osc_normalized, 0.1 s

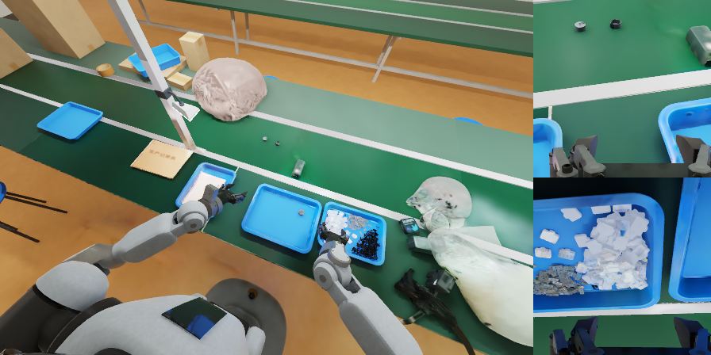R 495 -236 132, 71 0 -71, 1 100 0, 69. L 496 198 125, 78 -8 -62, -12 -99 -1, 73. Camera 171 -101 922, 46 23 -86, 42 -91 -2

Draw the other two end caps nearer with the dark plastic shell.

[0.000, 0.000, 0.000, 0.000, 0.000, 0.000, -0.37, 0.055, -0.040, -0.019, -0.004, 0.008, 0.010, -0.42]
